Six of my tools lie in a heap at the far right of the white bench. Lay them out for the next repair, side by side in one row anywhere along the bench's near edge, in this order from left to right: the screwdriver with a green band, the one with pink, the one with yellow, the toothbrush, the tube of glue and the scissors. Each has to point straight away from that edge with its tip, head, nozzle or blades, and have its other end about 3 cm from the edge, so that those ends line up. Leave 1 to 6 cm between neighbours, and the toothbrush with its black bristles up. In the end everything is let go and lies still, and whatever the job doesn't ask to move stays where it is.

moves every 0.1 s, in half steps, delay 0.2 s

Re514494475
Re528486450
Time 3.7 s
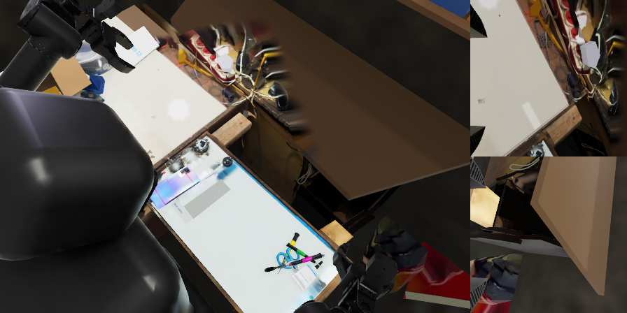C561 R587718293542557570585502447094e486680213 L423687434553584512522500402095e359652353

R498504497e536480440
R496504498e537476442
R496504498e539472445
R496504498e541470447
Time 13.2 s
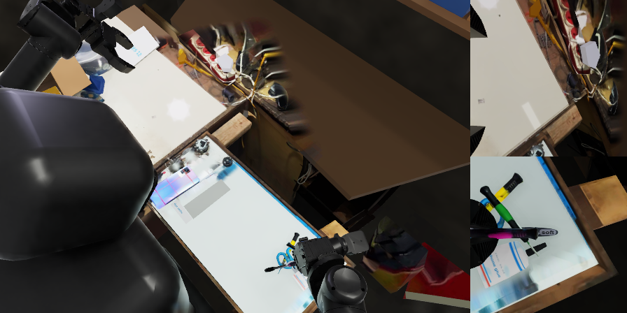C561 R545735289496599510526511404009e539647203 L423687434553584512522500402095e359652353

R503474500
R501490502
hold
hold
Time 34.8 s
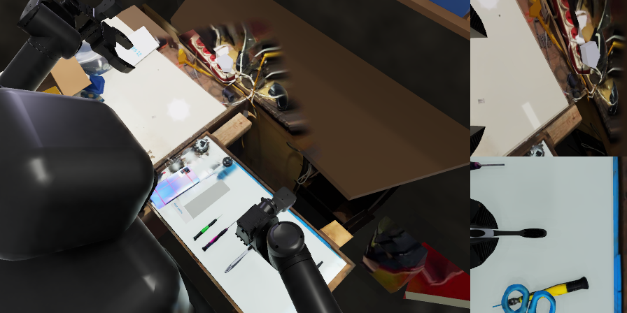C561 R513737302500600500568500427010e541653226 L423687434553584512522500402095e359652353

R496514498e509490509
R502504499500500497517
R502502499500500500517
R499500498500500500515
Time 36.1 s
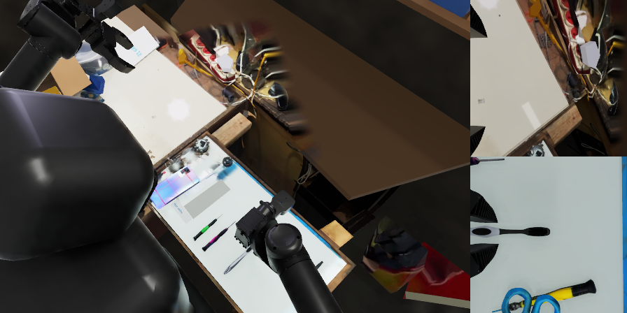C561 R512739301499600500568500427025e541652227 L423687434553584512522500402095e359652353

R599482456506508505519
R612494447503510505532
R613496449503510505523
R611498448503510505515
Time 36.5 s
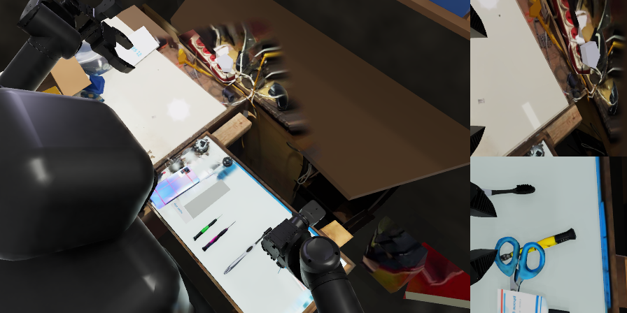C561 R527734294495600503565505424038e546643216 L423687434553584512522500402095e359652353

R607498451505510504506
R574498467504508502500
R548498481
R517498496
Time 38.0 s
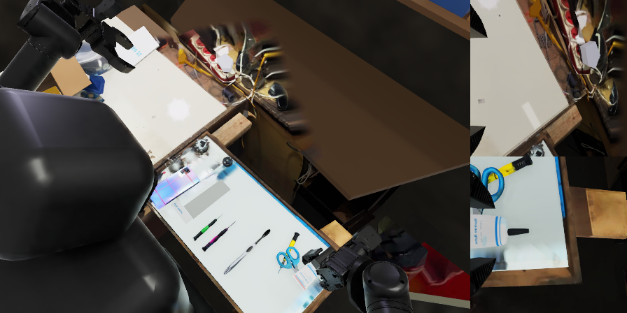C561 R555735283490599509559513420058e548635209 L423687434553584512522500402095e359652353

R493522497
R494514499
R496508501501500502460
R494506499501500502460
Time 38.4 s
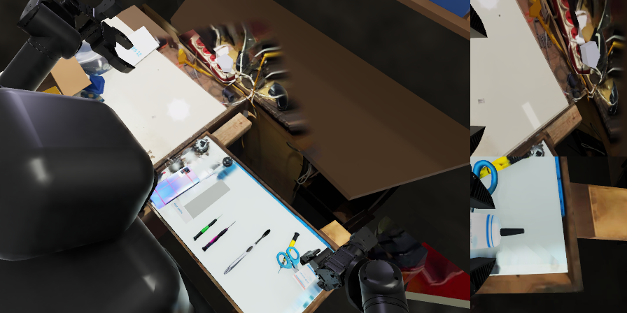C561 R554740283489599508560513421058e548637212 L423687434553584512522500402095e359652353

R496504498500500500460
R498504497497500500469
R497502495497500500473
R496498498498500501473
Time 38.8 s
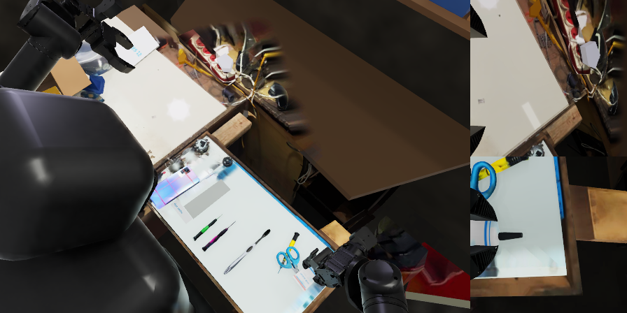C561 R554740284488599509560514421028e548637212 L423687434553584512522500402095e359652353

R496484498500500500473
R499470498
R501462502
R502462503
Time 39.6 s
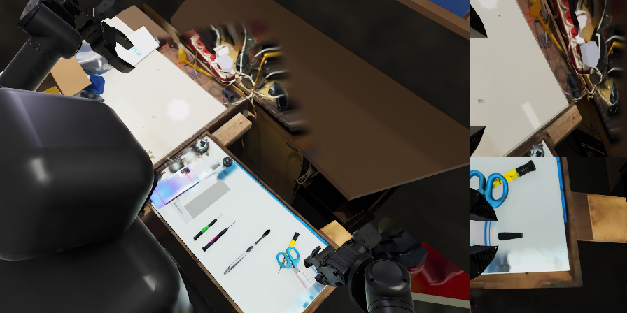C561 R554733283489599509560514421028e549634209 L423687434553584512522500402095e359652353

hold
R487498499
R474496499499498498490
R433498496495494496490
R401500492494494495490
R375504491494492495490
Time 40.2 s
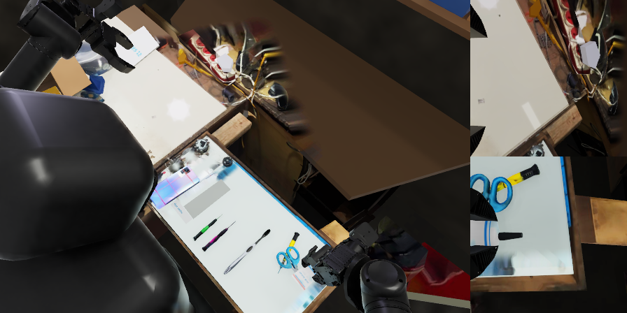C561 R550732283491599508560512421028e548634208 L423687434553584512522500402095e359652353

R376504488495490493490
R373510490495490493490
R373516490494490495490
R395526491496492498490
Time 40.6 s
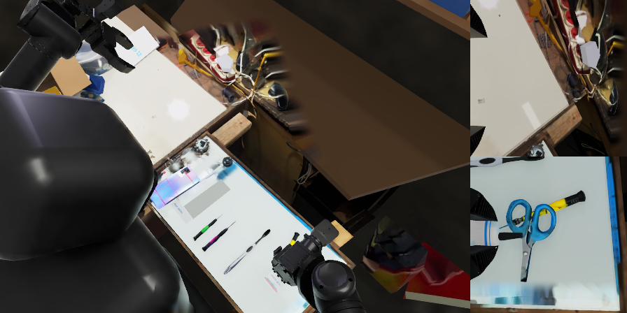C561 R530732282497600503564504424028e546638205 L423687434553584512522500402095e359652353

R424532493497496500490
R464532494
R480528497
R497522500
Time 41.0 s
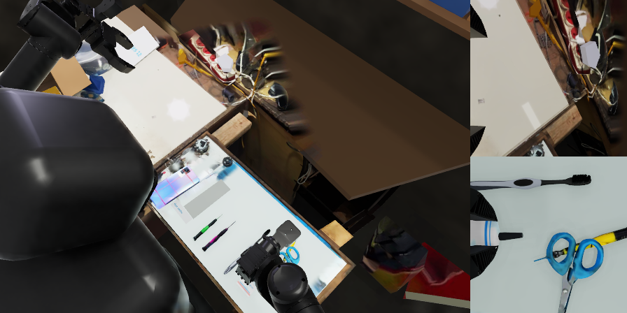C561 R514736281501600501567500426028e543645207 L423687434553584512522500402095e359652353

R494514499
R494508499500498500530
R493504497500498500530
R493502497498500501526
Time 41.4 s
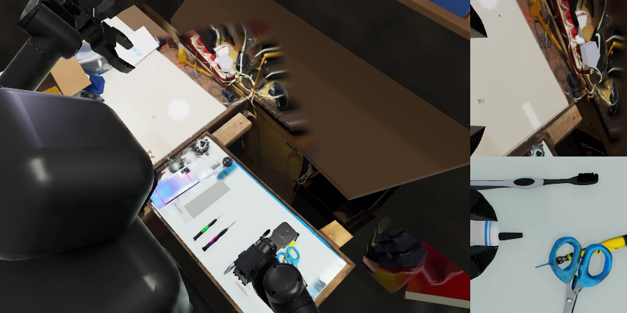C561 R512740281500600500567500426029e542647208 L423687434553584512522500402095e359652353

R494502499498500501511
R494502499
R496502501
R497502500
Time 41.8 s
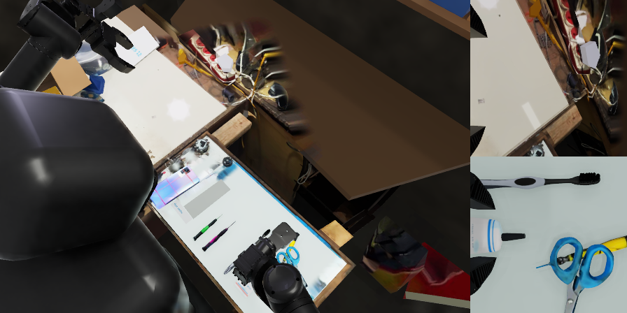C561 R512740280500600500568500426056e542647208 L423687434553584512522500402095e359652353

R497502500
R496502498
R496502498
R497502500
R497502500
R496502498
R496502498
R497502500
R496502501
R496502498
R496502498
R497502500
R494502499
R496502498
R496502498
R496502498
R496502501
R496502501
R497502500
R496502498
R496502498
R499490498501498502500
R500476500
R525464504503472500500
R549458507507448500500
R580472509509426499487
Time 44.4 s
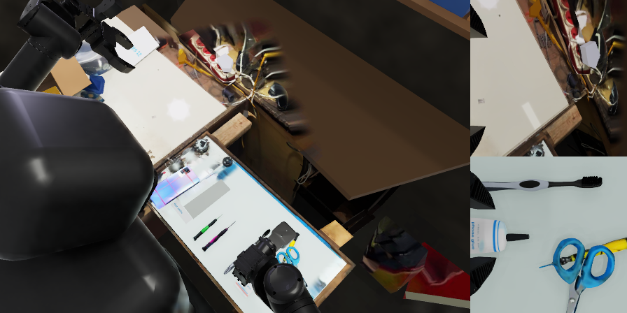C561 R511738280499600500571501430056e543645208 L423687434553584512522500402095e359652353

R593488510510412500487
R600496510508408501475
R597496509507408503481
R593494510506406505487
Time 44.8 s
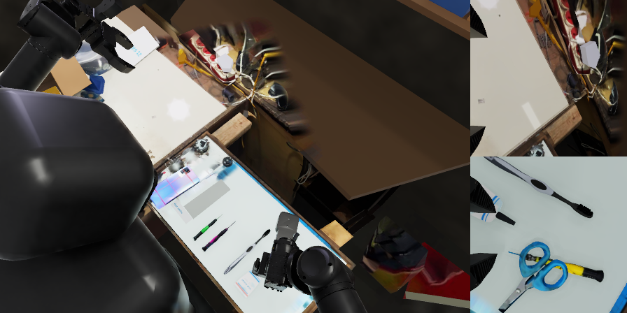C561 R525734281495600506598506480045e548636212 L423687434553584512522500402095e359652353

R586494507505406507495e526432516
R573492495499418506500e523436511
R560490487495432503500e517446507
R544492483494446502500e511460505
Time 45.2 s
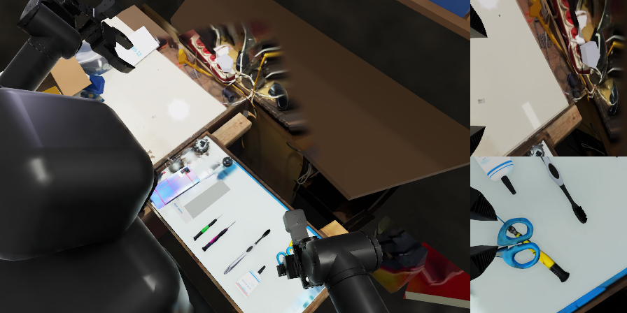C561 R538734284489599509596508526030e552629215 L423687434553584512522500402095e359652353

R522498489497478500500
R505502494
hold
hold
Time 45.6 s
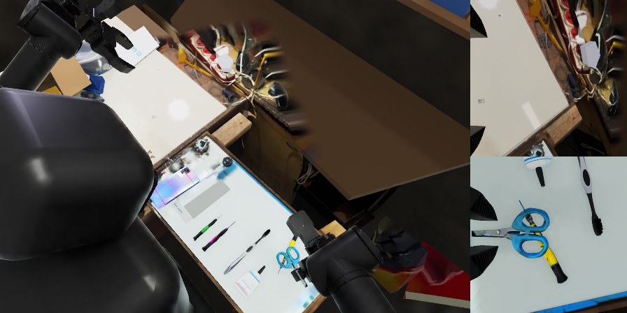C561 R545733283487599503585510552030e554623216 L423687434553584512522500402095e359652353

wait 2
R499506498
R499514498
R496526498
R494532499
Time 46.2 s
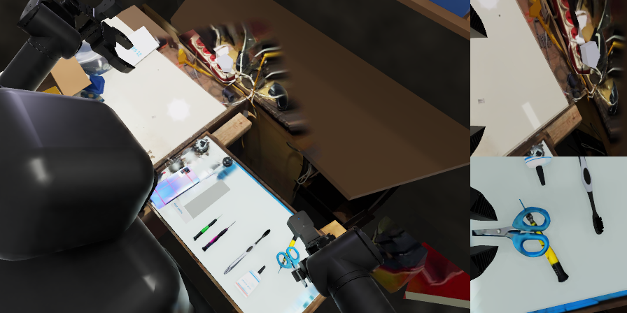C561 R546733283487599504585509551030e554623216 L423687434553584512522500402095e359652353

R496532498
R496528498
R497520500
R496514501
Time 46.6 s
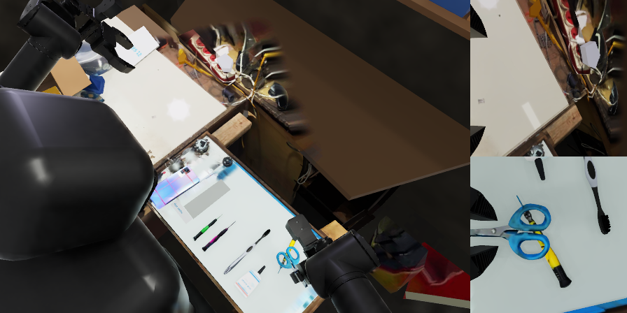C561 R545739282487599503586510551030e553626217 L423687434553584512522500402095e359652353

R498506501501498502471
R497504500501498502471
R499502498500500500480
R500500500500500500487
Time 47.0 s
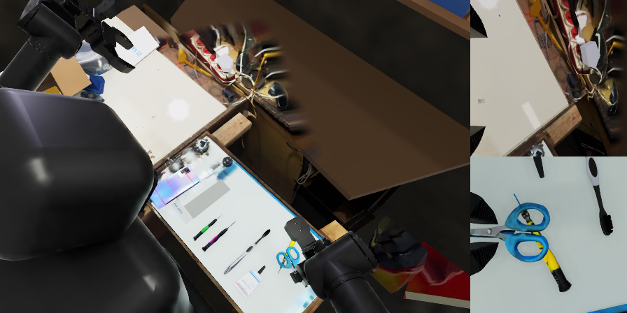C561 R545741282486599504585510552017e553627218 L423687434553584512522500402095e359652353

R500498500500500500487
R500494500500500500487
R500482500
R501472502
R502466503
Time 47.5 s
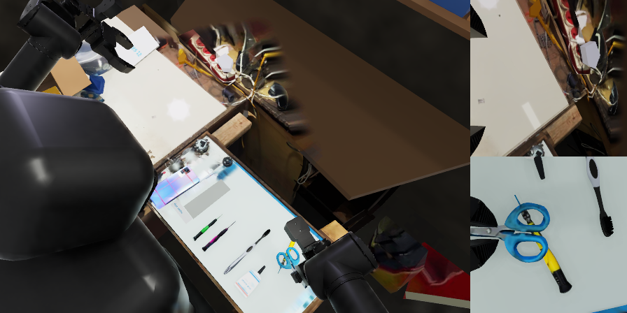C561 R545740282486599504585510552014e553626217 L423687434553584512522500402095e359652353

R501464504
R501476504
R501490504
hold
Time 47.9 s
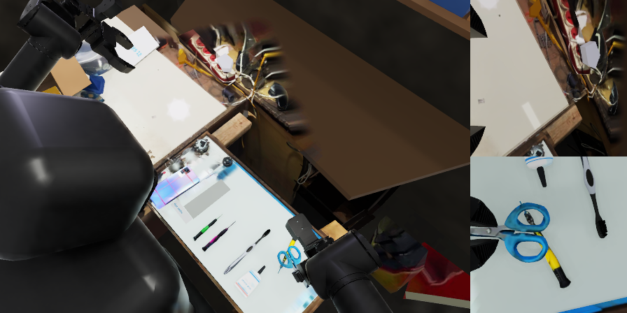C561 R545734282486599504585510552014e554624216 L423687434553584512522500402095e359652353

hold
R500488500500494500490
R499478498499490498490
R491468491499468496490
R484462484499448496490
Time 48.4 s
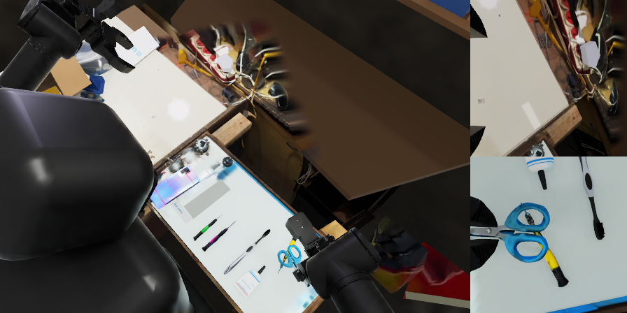C561 R545732282486599503584510554014e554622215 L423687434553584512522500402095e359652353

R477472477499428496490
R476486473500416493490
R472498464500414493490
R474502464501414494490
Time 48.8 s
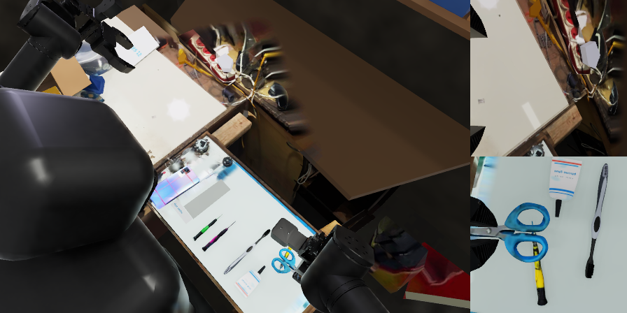C561 R543726280490599499561507579014e555616213 L423687434553584512522500402095e359652353

R474502464501414494490
R477502467503414493490
R475514469504414495490e499496491
R478524469505414497490e500502500
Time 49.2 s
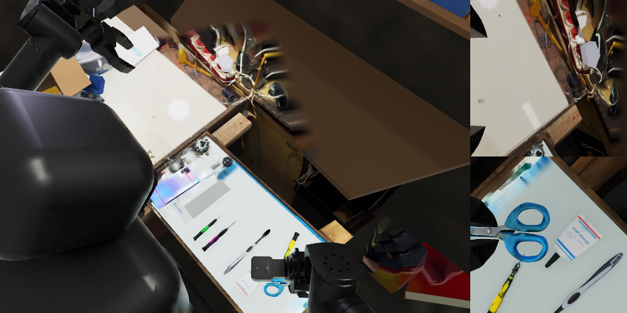C561 R537726274498600497493503600014e555610211 L423687434553584512522500402095e359652353

R480536472503428498490
R483542476502438499490
R490544485500462500490
R495546486498484501490
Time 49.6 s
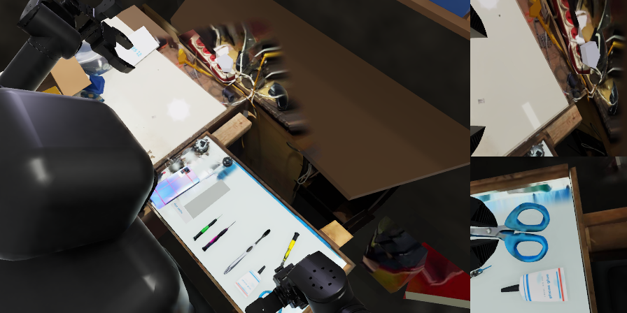C561 R533730269502600501444500583014e555609211 L423687434553584512522500402095e359652353

R497538492500494500490
R497532492
R498522497
R498514497
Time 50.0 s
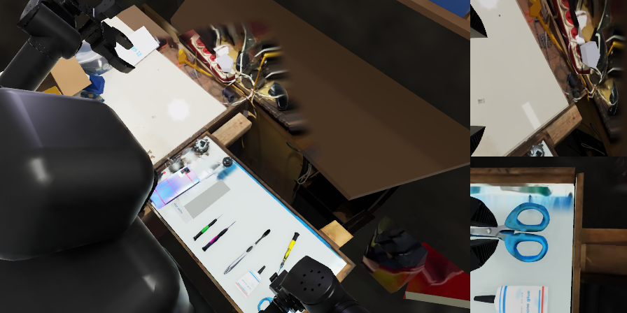C561 R532738267502600502430500571014e556612216 L423687434553584512522500402095e359652353

R499506498500500500516
R497502500500498500516
R497502500498498501514
R497502500498500501506
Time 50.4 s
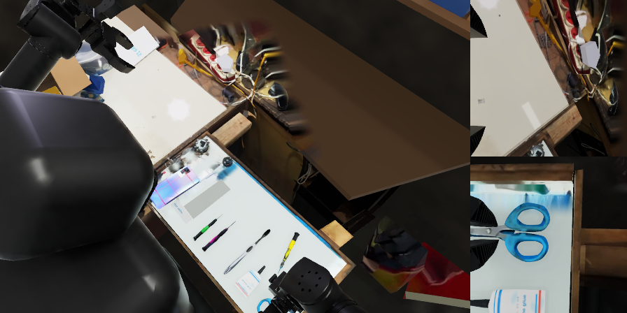C561 R532741267502600502430500571015e556613217 L423687434553584512522500402095e359652353

Re498506494
Re498506494
hold
hold
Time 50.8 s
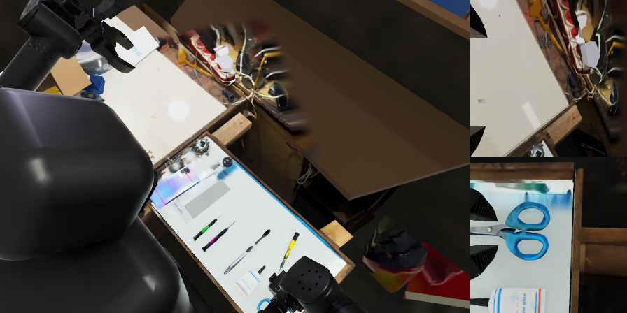C561 R531740267502600502430500571028e556614218 L423687434553584512522500402095e359652353

hold
R500490500
R501478502
R511464539500492500500
R521460571500484500500
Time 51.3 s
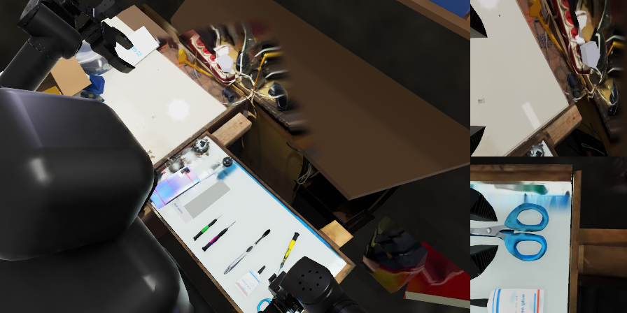C561 R531740267501600501430500571028e556613218 L423687434553584512522500402095e359652353

R534472606502478499500
R536490612502478499500
R538496615502478499500
R536498612500478500500
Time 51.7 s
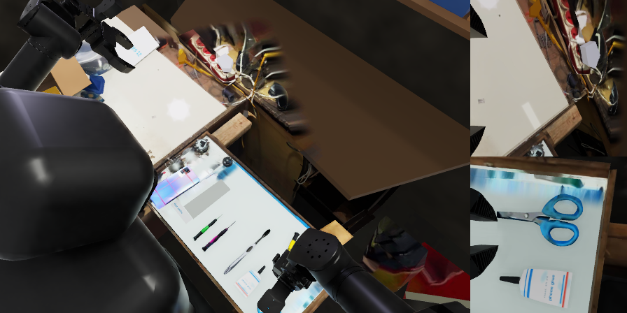C561 R535734281500600500422500562028e557610229 L423687434553584512522500402095e359652353

R528500584499484498500
R518500553499490498500
R507502520e496510518
R501500509e498508501
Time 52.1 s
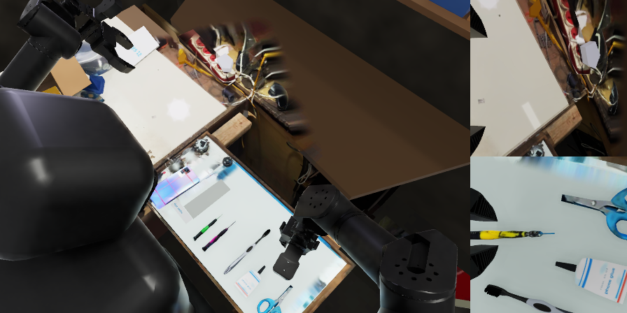C561 R541733300501600501415500552028e554609248 L423687434553584512522500402095e359652353

hold
hold
hold
hold
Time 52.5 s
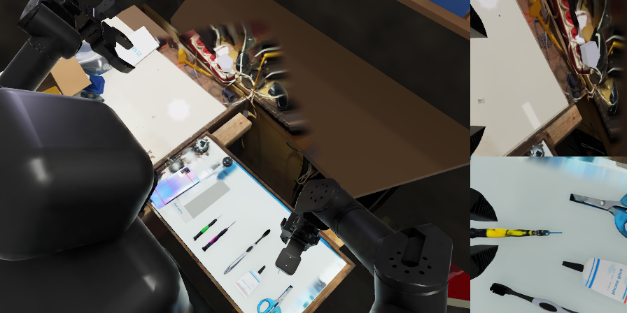C561 R541733302500600500414500550028e554610250 L423687434553584512522500402095e359652353

R500508500
R500514500
R498524501
R497530502
R497532500
R499530498
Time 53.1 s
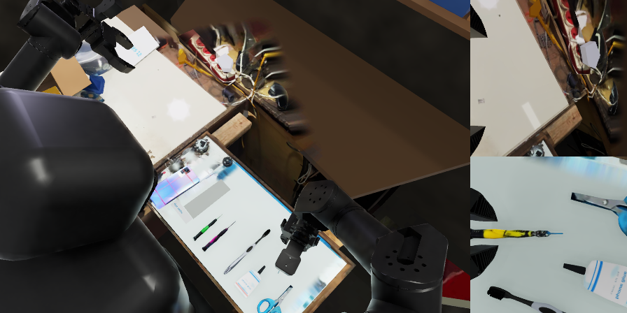C561 R542737302501600500414500550028e553613251 L423687434553584512522500402095e359652353

R499520498
R497512500
R498506501500500500472
R498502501500500500472
